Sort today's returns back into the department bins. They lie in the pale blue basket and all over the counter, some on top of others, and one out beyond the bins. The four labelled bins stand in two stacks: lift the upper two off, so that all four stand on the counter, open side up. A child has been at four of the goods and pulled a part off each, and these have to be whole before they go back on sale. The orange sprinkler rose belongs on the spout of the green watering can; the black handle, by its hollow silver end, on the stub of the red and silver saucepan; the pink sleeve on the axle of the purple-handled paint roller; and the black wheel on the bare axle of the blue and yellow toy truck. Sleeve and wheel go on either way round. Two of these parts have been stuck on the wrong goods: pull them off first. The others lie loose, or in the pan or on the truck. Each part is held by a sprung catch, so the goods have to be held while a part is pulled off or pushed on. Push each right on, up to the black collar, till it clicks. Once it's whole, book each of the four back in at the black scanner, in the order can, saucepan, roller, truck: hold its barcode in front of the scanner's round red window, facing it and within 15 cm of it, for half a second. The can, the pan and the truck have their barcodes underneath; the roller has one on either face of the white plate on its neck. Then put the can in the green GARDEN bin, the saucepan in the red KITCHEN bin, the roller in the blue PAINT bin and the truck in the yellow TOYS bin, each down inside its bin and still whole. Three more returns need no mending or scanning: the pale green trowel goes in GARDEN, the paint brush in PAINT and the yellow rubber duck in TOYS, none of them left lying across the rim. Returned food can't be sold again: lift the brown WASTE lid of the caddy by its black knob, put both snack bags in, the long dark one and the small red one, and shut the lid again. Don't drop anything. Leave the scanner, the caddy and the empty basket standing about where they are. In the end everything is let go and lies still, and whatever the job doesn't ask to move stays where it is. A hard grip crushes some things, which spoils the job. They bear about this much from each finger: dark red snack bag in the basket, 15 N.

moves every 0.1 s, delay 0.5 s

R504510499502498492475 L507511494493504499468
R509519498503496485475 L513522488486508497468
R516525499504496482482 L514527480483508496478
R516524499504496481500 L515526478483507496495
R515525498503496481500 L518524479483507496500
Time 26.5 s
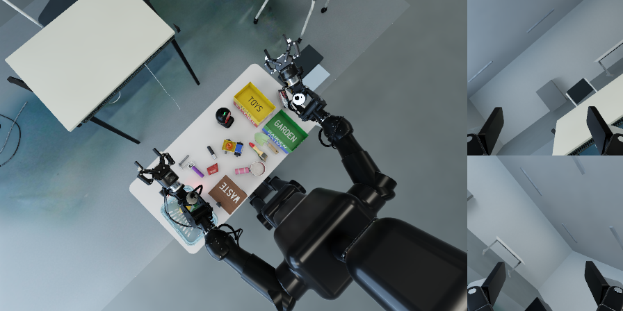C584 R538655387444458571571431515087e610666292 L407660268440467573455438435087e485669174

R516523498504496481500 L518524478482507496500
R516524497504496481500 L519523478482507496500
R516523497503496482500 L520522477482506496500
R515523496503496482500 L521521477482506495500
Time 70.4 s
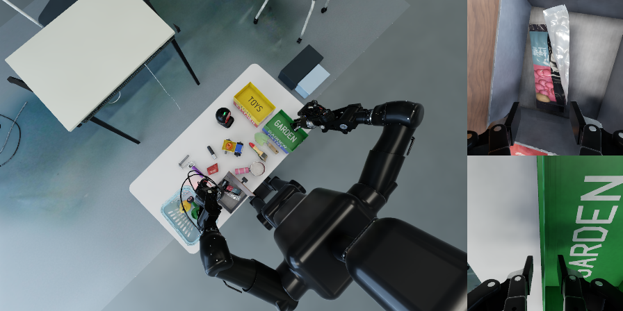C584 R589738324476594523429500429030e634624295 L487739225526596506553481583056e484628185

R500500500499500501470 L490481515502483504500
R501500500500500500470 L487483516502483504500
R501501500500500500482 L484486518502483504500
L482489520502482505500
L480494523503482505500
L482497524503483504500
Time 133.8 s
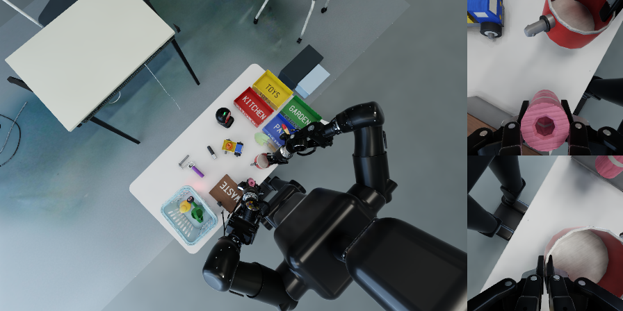C584 R554736260473591469405481526005e604626294 L523727236511591540403501525037e489618186

R504524499 L503525497
R504516499 L503516497
R502508500500500500516 L502507499499500500516
R502504501500500500516 L502503499499500500516
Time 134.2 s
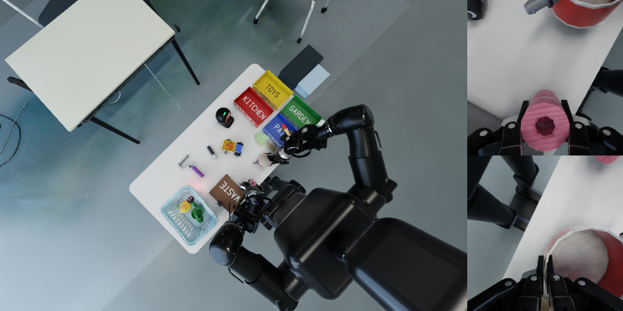C584 R560744262485595474405494531005e599630293 L525741234508593536404498527037e492629195

R502501501500500499513 L502501499500500500514e498504498
R502501501 L502501499e498503498
R502501501 L501501498
hold
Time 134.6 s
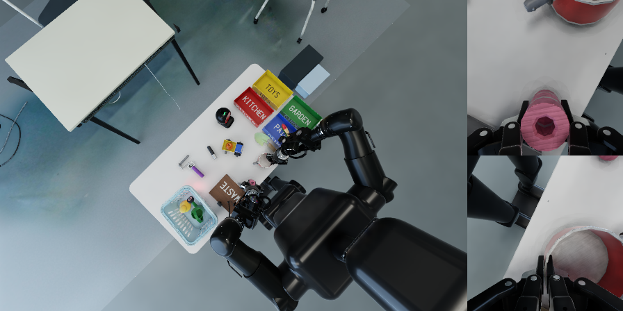C584 R561752262487596474405495531006e595636293 L526749234508593535404498528037e491637196

hold
hold
hold
R501488502 L500483496
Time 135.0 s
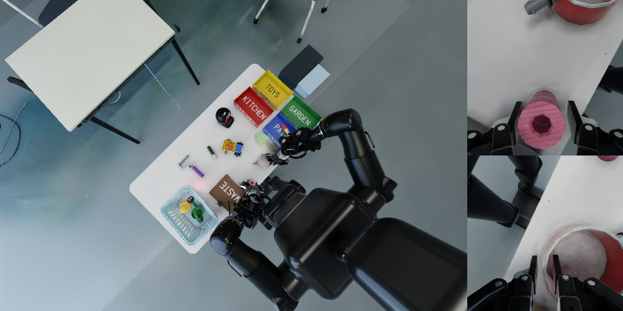C584 R561752262487596474405496531020e595636293 L526750234508593535404498527051e491638195

R502475504 L499466492
R500468507 L495456493
R499467508 L493456494
R498480506 L494473498
R497492503 L496489502
R498498500 L499498501
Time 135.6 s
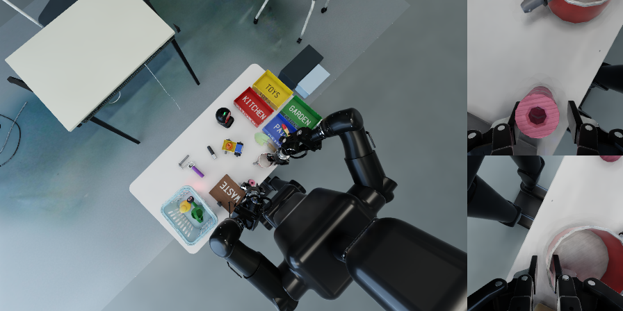C584 R562750262489596474405497530020e596634293 L527746232509594534404499528051e490635194

R498498500
R498498500
R498498500
hold
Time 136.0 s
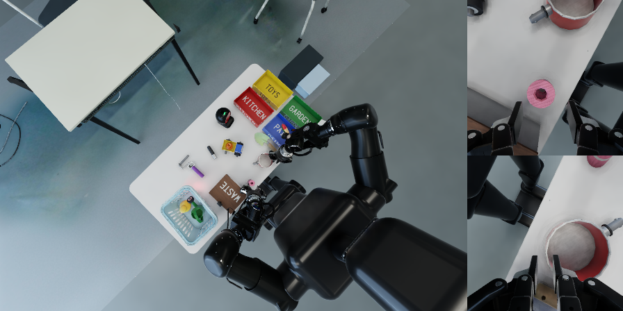C584 R562741264488596474405497531020e600627293 L525733229508594534404498528051e489624189

hold
hold
hold
R499500506502492500529 L490496496500508503534
R499500512505485500529 L480492491501515506534
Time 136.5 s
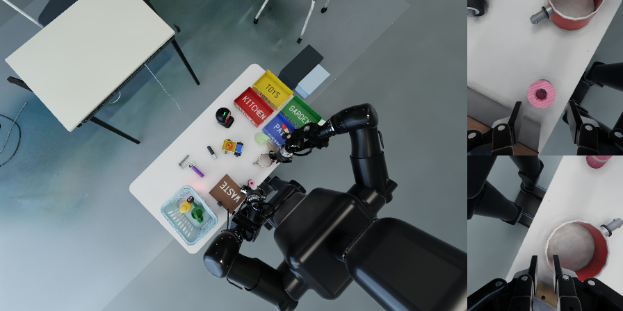C584 R562740264488596474405496531020e600626293 L525733229508594535404498528051e489623189

R498500517507482499519 L473490489501516507523
R498499516507481499500 L475490488501517507505
R497499517507481499500e479489487 L475490489501517507500
R498499517506481499500e478488485 L475490489501516507500
R496498518507480499500 L474489489501516507500
R496498517507481499500 L475489489500517507500
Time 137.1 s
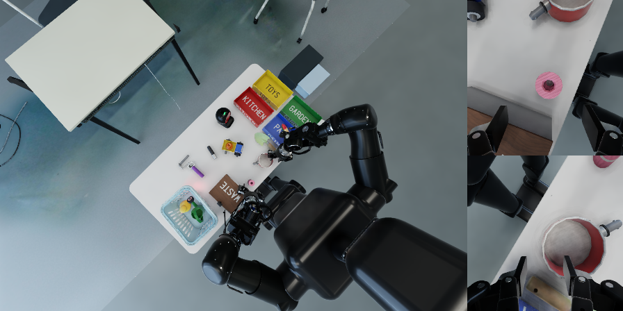C584 R562740267491597477402495517046e598625292 L521731227508594534409493541082e488620186

R497499517507482498500 L475489490500517508500
R498500517506482498500e481494485 L475489491500517508500
R497500517506481498500e480495484 L475488490500517507500
R496499518507480498500 L474488490500517507500e501488481
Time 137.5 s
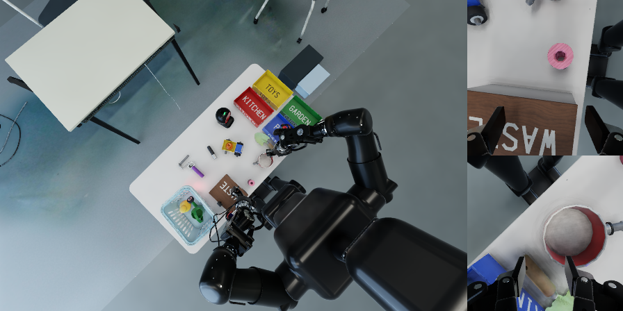C584 R561740274498599483401496490048e591622288 L512727222508594533424484563084e488612179

R495501517506481497500 L474488490501516507500
R496504517506482497500 L474489490501516507500
R497510516507482496500 L474489490500517507500
R499516515506483495500 L474489490499517507500
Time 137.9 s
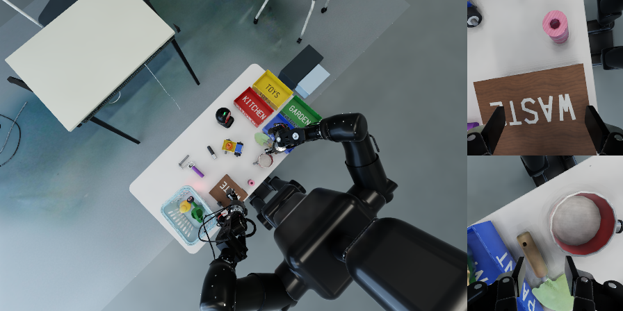C584 R560739281503600492407500464048e586620284 L503723217507595530445479581084e489606173

R501526508503490497500 L474489490500516508500
R503534503 L474489490500517508500
R506524499 L475490489499517507500
R504510498 L474491489499517507500
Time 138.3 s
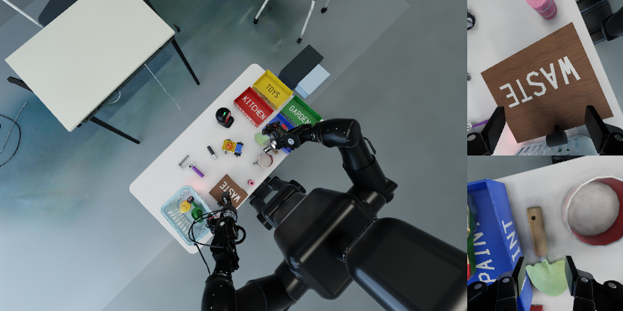C584 R557739289507600503420507441048e581621280 L494719212505596528470475592084e490602166

R501502500 L474493488500517507500
Re504503504 L474494488500516507500
R502501500e504503505 L475496488500516507500
R502501500 L475498489500517507500
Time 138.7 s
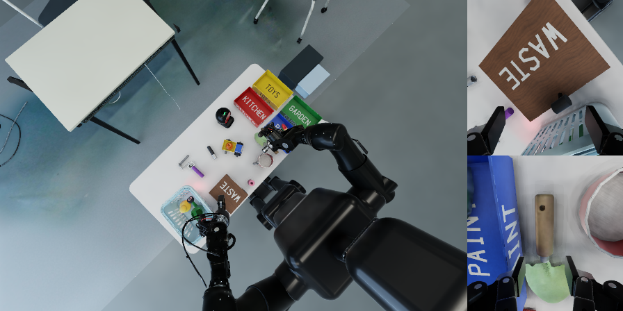C584 R557748292509599508428512432048e577628279 L485715208503597526498474597084e491599161

L474500487499517506500
L474501486499516506500
L474503485499516507500
L474504484499516507500
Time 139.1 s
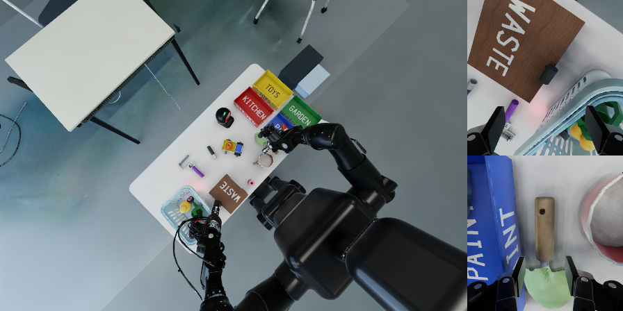C584 R557750292510599508428512432048e577630280 L475713202499597524525477594084e491598156

L475506484498516506500
L475507484498516506500
L475510484498516507500e491513490
L476513485498516507500e490515492
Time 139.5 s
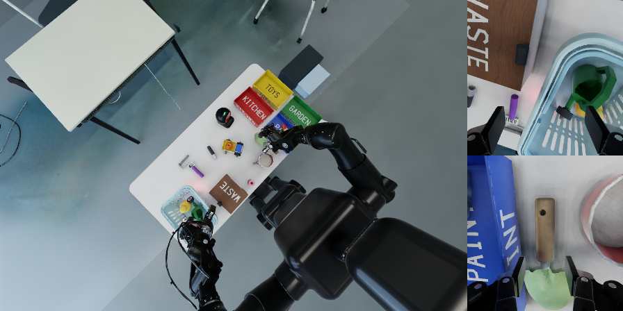C584 R558750292510599508428512432048e578630280 L466713197496597524551482584084e490600152

L480523489498516506500
L483531492498515506500
L492524493498509503500
L497522496498503500500
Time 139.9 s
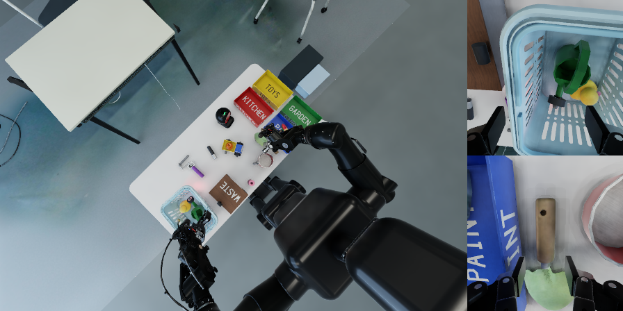C584 R558750292510599508428513432048e578630280 L456715191492597523572490568084e487603149

L497522501499502500500
L499524500
L500517499
L500513499
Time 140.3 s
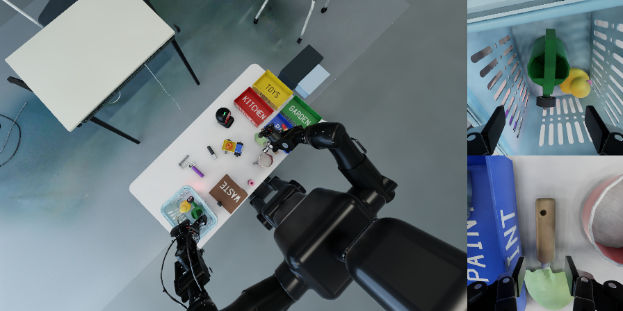C584 R558750292510599508428513432048e578630280 L448723188488596524586499551084e483610150

L499512500
L499512500
L499510500
L500509500
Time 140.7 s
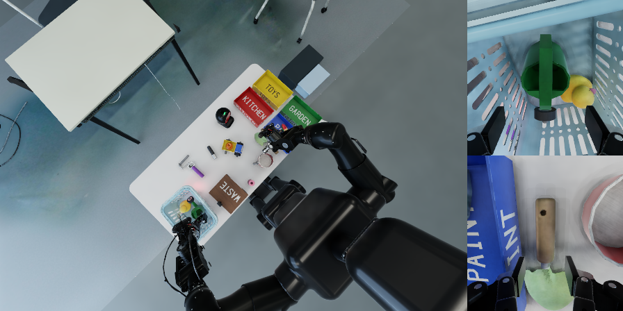C584 R558750292510599508428513432048e578630280 L447731188488596523587499549084e480615153

L500509500
L499509500
L499508500
L500505500
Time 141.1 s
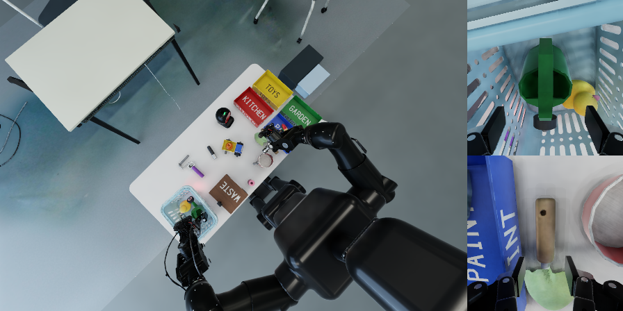C584 R558750292510599508428513432048e578630280 L447735188488597523587499549084e478618155

L500502499
hold
hold
R500503500
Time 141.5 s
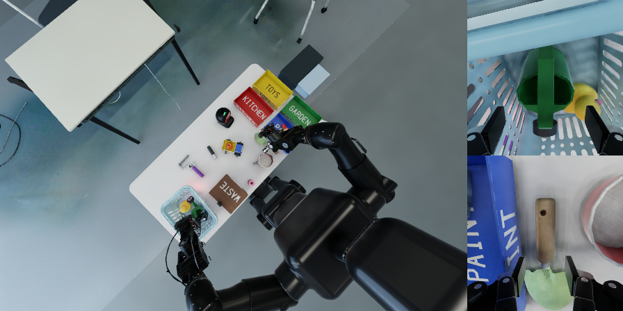C584 R558750292510599508428513432048e578630280 L446738189488597523587499549084e478620156

R500506501
R500508500
R500508500
R500508500
R500505501
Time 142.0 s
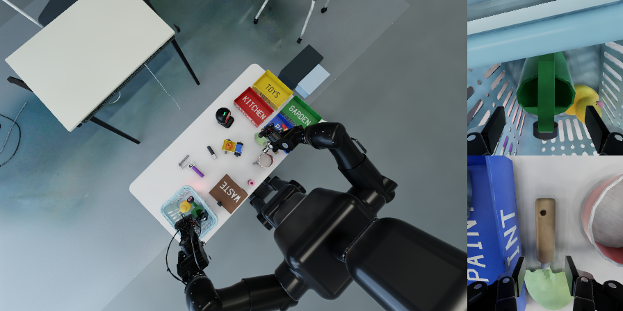C584 R558750292510599508428513432048e578631281 L446738189488597523587499549084e478621157

R501505500
R501507501
R501508500
R501508500
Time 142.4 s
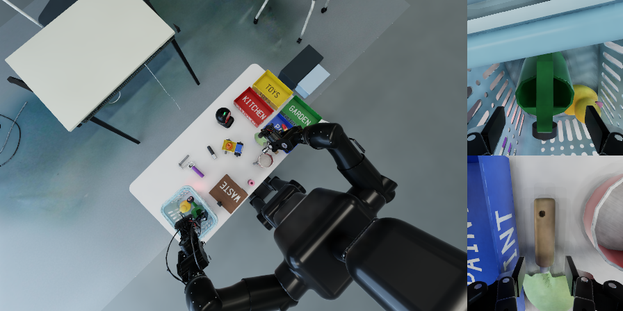C584 R558753292510599508428512432048e577633281 L446738189488597523587499549084e478621157

R501508501e503509504
R501505501e504507504
R500502500
hold
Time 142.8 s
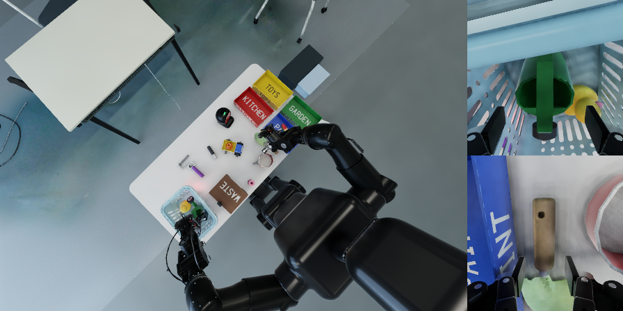C584 R558755292510599508428512432048e577635281 L446738189488597523587499549084e478621157

hold
hold
L500506501
L499512502
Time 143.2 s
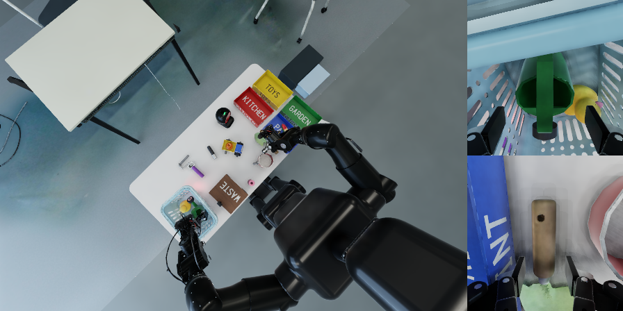C584 R558757292510599508428513432048e578638282 L446738189488597523587499549084e477621157

R500500500500500500460 L500515502
R500500500500500500460 L500515501
R500500500500500500464 L501513501
R500500500500500500476 L501510501
R500500500500500500476 L500506501500501500460
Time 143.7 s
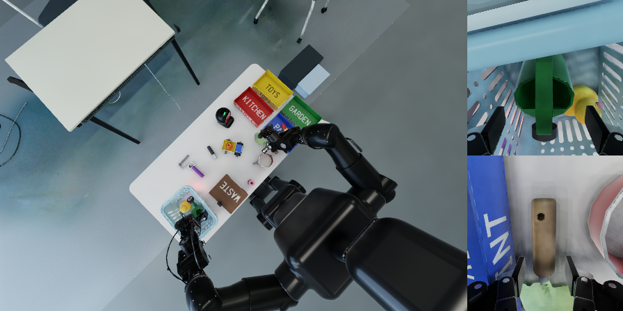C584 R558757292510599508428513432048e578638282 L446740189488597523587499549084e477622158

R500500500500500500476 L500502501500500500460
L500500501500500500460
L501500500500500500460
L501500500500500500460
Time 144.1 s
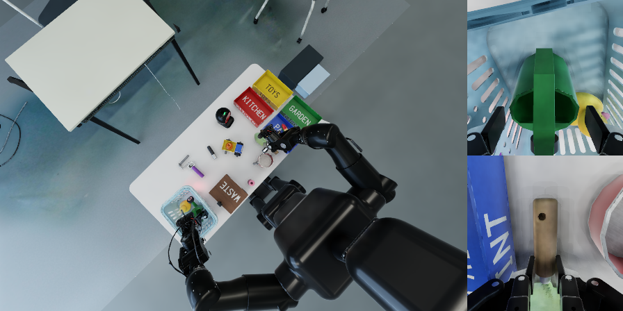C584 R558757292510599508428513432025e578638282 L446745189488597523587499549084e476627160

L501500500500500500460
hold
hold
R500487500
